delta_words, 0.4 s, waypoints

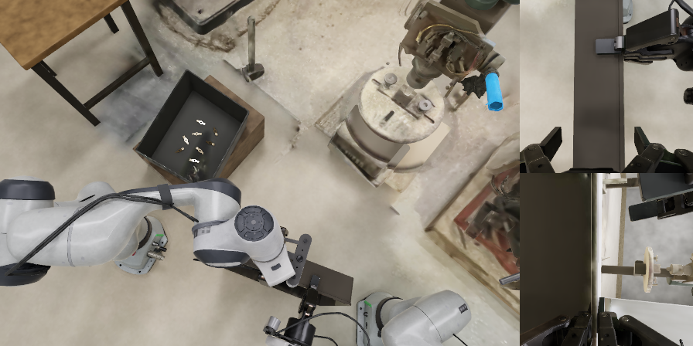R 153 981 -10, 35 19 92, 6 -98 18, 5. L 47 947 41, 16 97 -16, -35 -10 -93, 88. Camera 1343, 0 95 30, 100 0 0

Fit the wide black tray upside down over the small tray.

R right 4 up 1 away 1 tipaway 1 close 5 L right 13 down 1 near 6 cw 1
